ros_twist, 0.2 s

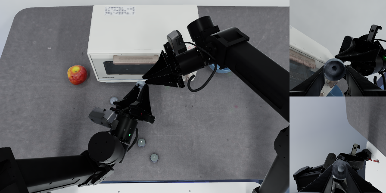R 312 10 250, -27 92 -27, -15 -32 -94, 19. L 291 30 243, 90 -39 19, -42 -66 62, 30. Camera 5 23 779, 44 0 -90, -2 -100 -1

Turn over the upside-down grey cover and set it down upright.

right_twist: {linear: {x: 0.025, y: -0.083, z: 0.024}, angular: {x: 0.00, y: -0.01, z: -0.01}}
right_gripper: {position: 0.020}
left_twist: {linear: {x: 0.000, y: 0.000, z: 0.000}, angular: {x: 0.00, y: 0.00, z: -0.01}}
left_gripper: {position: 0.024}
